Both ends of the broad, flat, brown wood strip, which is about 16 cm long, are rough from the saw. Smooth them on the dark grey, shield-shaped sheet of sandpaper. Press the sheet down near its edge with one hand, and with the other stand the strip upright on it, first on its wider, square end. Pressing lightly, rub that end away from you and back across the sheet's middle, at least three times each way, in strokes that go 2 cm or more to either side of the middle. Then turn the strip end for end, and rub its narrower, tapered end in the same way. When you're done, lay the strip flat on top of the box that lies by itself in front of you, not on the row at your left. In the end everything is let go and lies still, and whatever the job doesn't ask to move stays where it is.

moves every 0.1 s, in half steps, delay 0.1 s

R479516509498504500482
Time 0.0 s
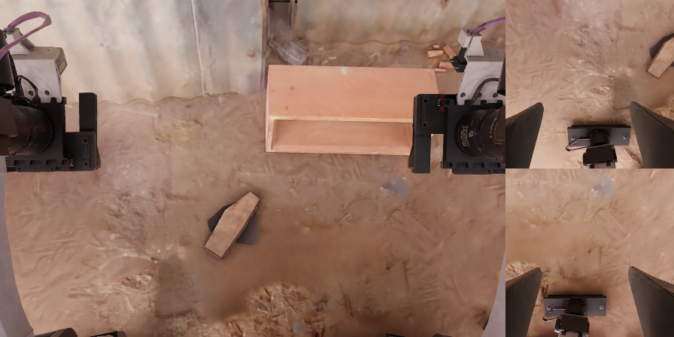C564 R570638321501587549600500499087 L433639321502588547600498500087

R461534518494508502482
R444546525494514502490
R440546527494520502500
R440550525494526502500
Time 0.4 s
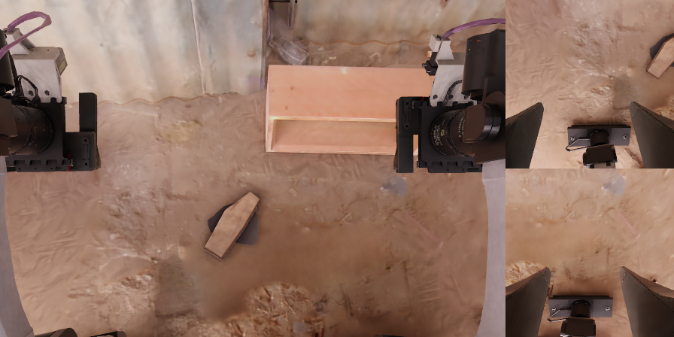C564 R561645323500589545600500500070 L433639321502588547600498500087

R463534520498524502500
R463536520498524502500
R457540523500524500500
R442550525498524500500
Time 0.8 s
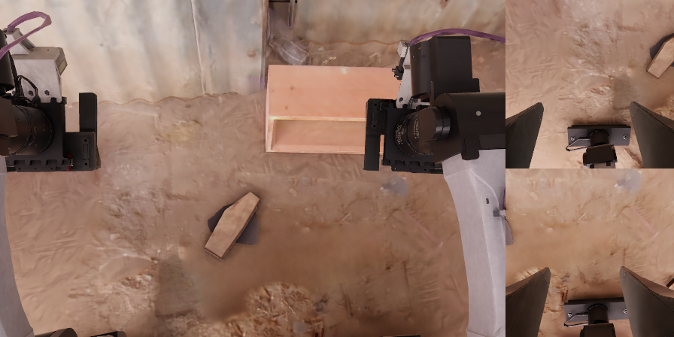C564 R553652326503591542600500493070 L433639321502588547600498500087

R461538518498522500500
R461538518500522500500
R455540521502522500500
R443550523500522500500
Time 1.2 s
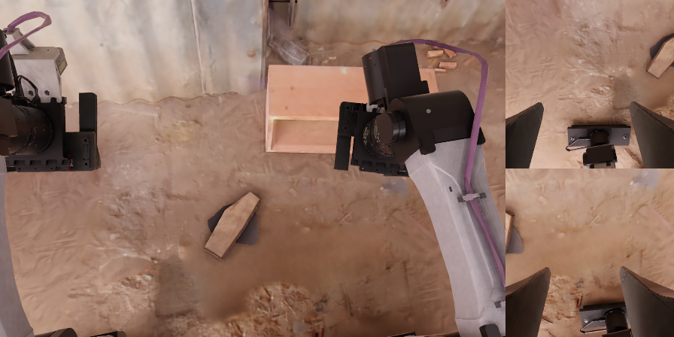C564 R545659328506591540599500486070 L433639321502588547600498500087

R461540518500520500500
R461540518502522500500
R455542519504522498500
R441554521502524498500
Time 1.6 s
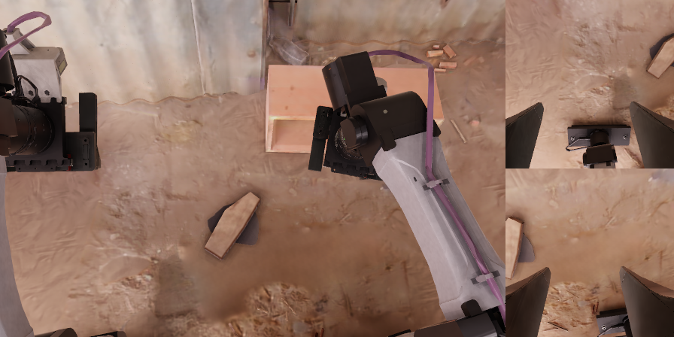C564 R535668331509592538598499479070 L433639321502588547600498500087

R459542516500520498500
R461542518502522500500
R455542521506522500500
R443556521506522500500
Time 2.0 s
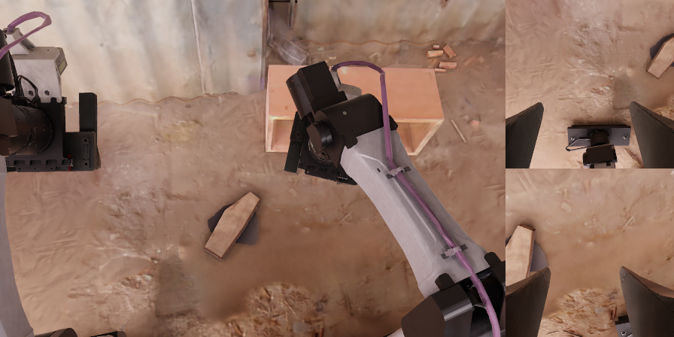C564 R529674333511592536596498474070 L433639321502588547600498500087

R459546514502518498500
R461544512504520498500
R455544515508522498500
R443556517508522498500
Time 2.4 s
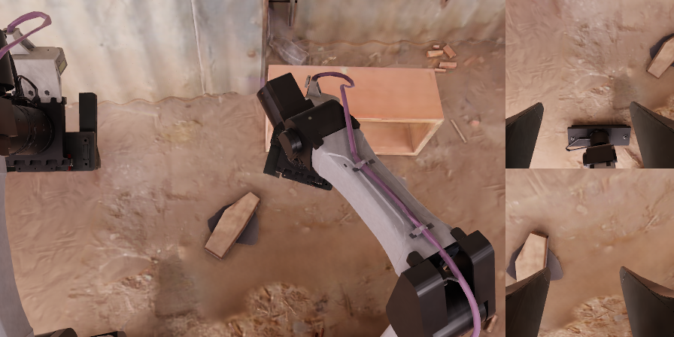C564 R521682334514592536595498468070 L433639321502588547600498500087

R459546512504518498500
R459544510506520498500
R453544509510520499500
R443552509510520499500
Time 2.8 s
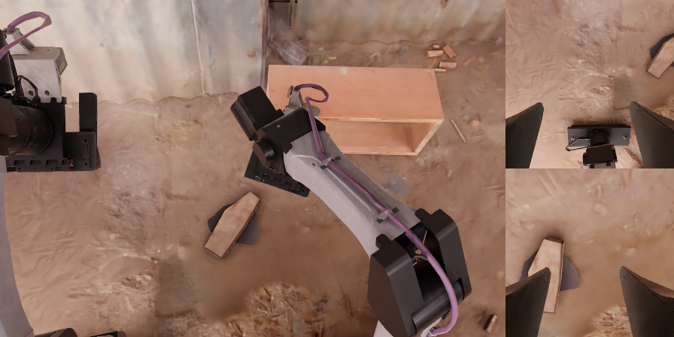C564 R513690335517592535592498462070 L433639321502588547600498500087

R458544506508518498500
R464536506510518499500
R468526506512516501500
R468526504510514499500
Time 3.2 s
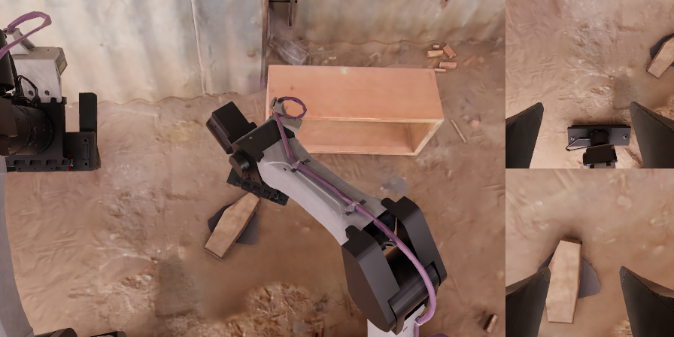C564 R506697334519591536590498457070 L433639321502588547600498500087

R474524502508512498500
R478520507508512498500
R479514509510510501500
R479512511510510501500
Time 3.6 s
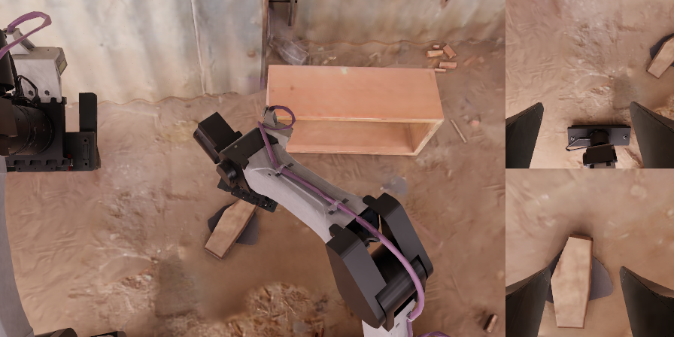C564 R502701333520591536589498454070 L433639321502588547600498500087

R479510509510508501500
R481512509508508498500
R481512509508508498500
R485506511508508498500
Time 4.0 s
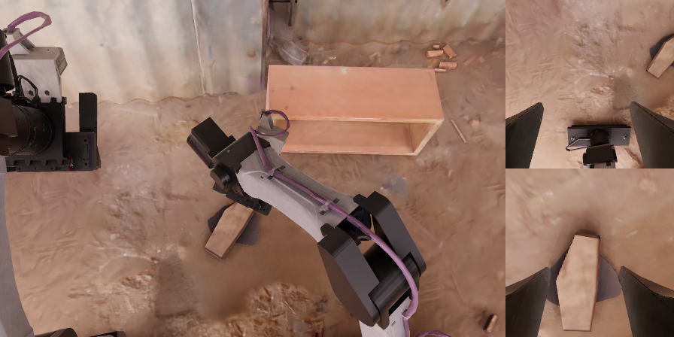C564 R500703332522591536588498452070 L433639321502588547600498500087

R487498513510506501500
R489494515510504501500
R489492515510504501500
R489492513510504501500
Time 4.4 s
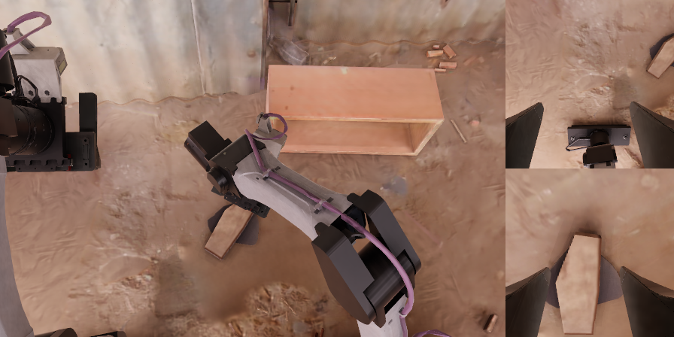C564 R500704332522591536587498452070 L433639321502588547600498500087

R489492513510504503500
R491494514508504502500
R495494510
R496496508
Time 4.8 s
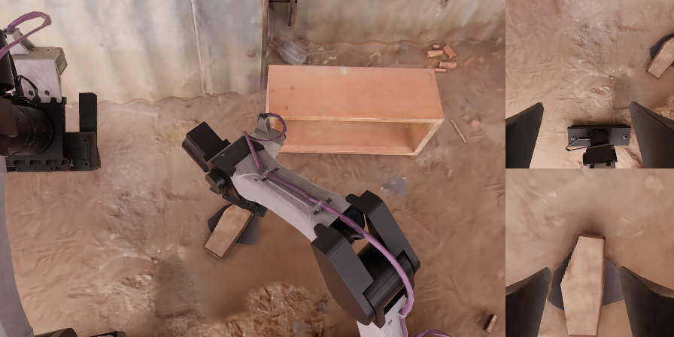C564 R499704333523589539587500450070 L433639321502588547600498500087

R496496506
R496498504
hold
hold
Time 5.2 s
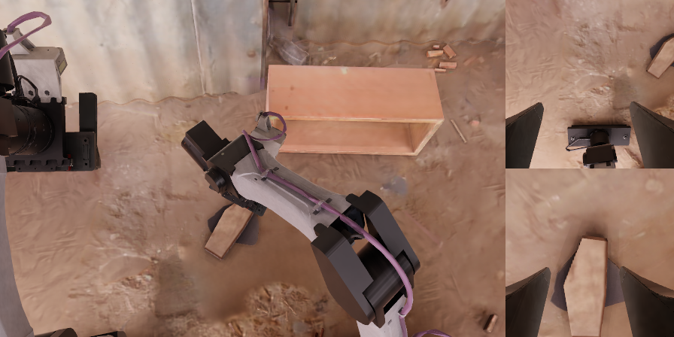C564 R499703334523589539586500450070 L433639321502588547600498500087

hold
hold
R506516498
R510530499
R517534491
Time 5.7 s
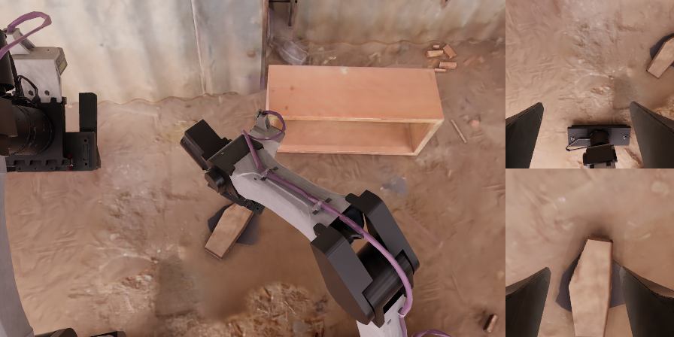C564 R497703336520588543586505450070 L433639321502588547600498500087

R527542484492502494500
R525540489492502494500
R523540489492500494500
R523538489492500494500
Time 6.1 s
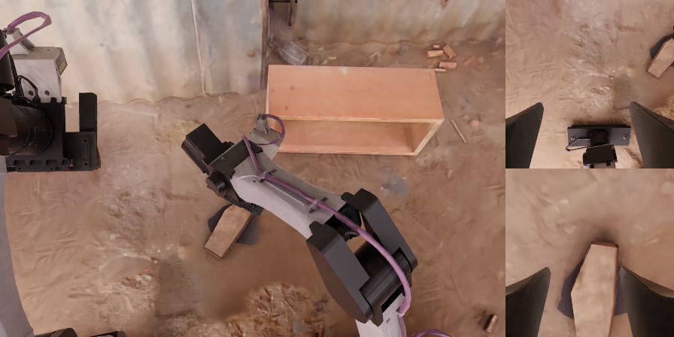C564 R497708336520588542586504450070 L433639321502588547600498500087

R525536489492500494500
R525536489492500496500
R527536490492500494500
R527534490492500494500
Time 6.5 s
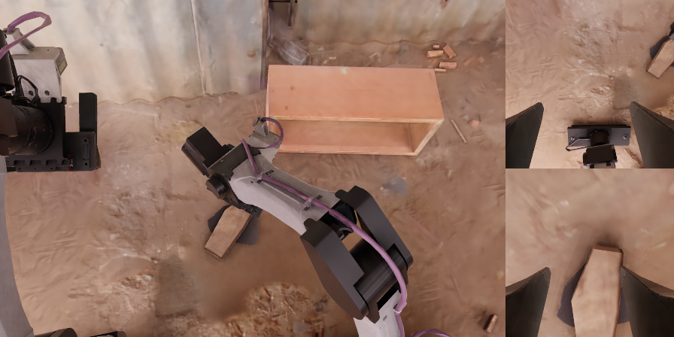C564 R497710336520588542586505450070 L433639321502588547600498500087

R527532488492500494500
R527532488492500494500
R527532488492502494500
R527530488492502494500
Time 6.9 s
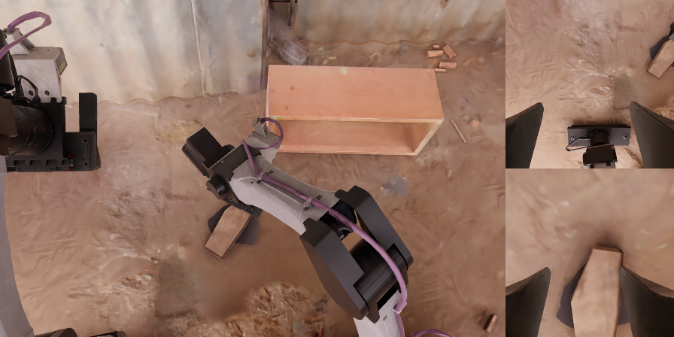C564 R497710336520588543587505450070 L433639321502588547600498500087

R527530488492502494500
R527530488492502494500
R527530488492502494500
R527530488492502494500
R527514486490502493500
R527498484490502493500
R523474481492502494500
R517450479494502496500
R509452490
R504456502504502506500
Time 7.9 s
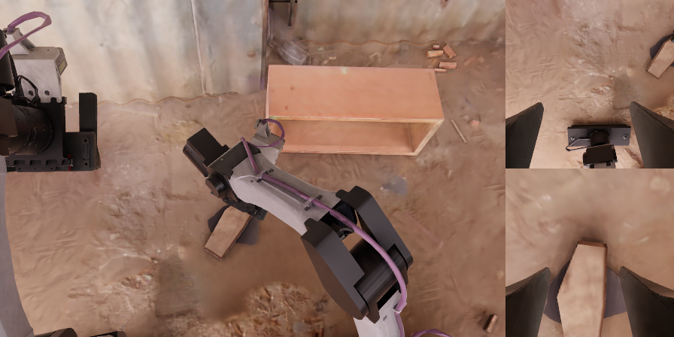C564 R499708334524589538586498450070 L433639321502588547600498500087

R504464502504502506500
R504466500504502504500
R504466500504502504500
R504468502504502504500
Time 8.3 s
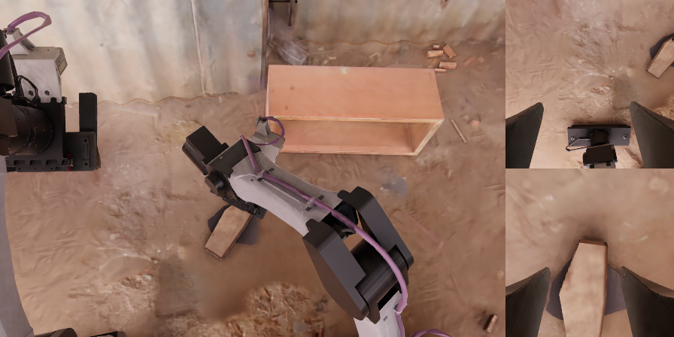C564 R500706333524589538586499449070 L433639321502588547600498500087

R502472504504502504500
R502484502
R502496498
hold
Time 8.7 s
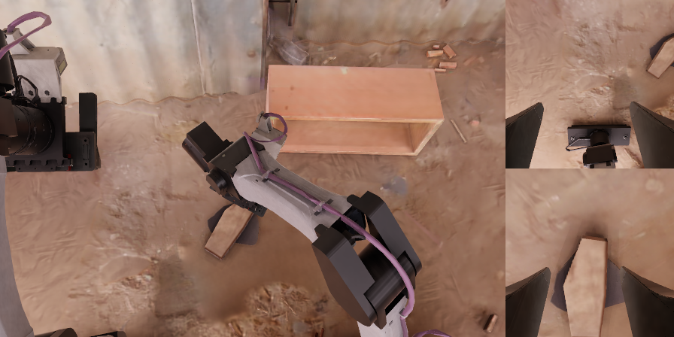C564 R499703334522589540586501449070 L433639321502588547600498500087

R502502498
R502502498
hold
hold
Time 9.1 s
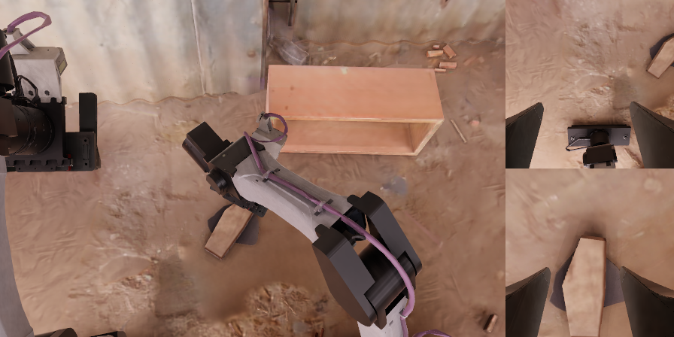C564 R499703334523589540586501449070 L433639321502588547600498500087

hold
R504516500
R508530500
R510530499
R514538495
R512542497
R514546495
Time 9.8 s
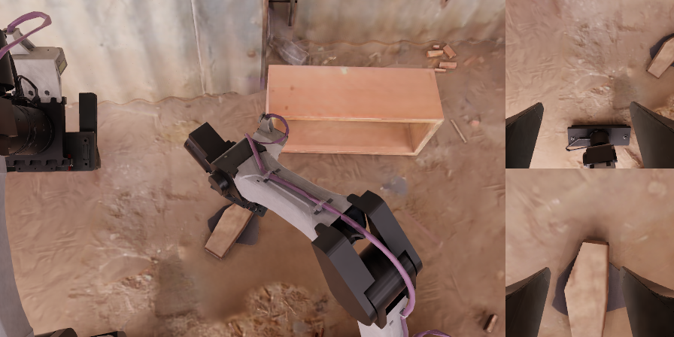C564 R499705335521589541586503449070 L433639321502588547600498500087

R514546493494500496500
R514548493492498496500
R514550493492498494500
R515552491492498494500
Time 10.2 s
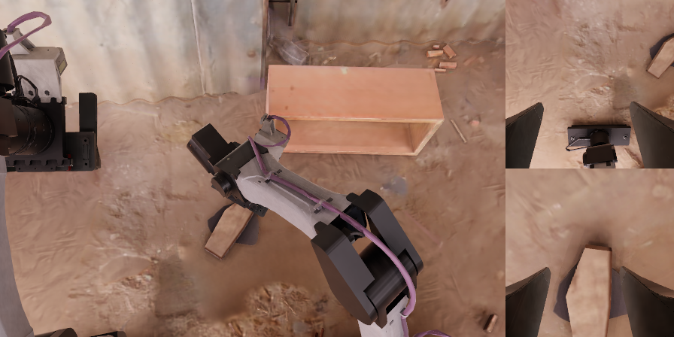C564 R499707336520588543585506448070 L433639321502588547600498500087

R515556489490498491500
R517554487490496491500
R515550487490496491500
R517546485488496491500
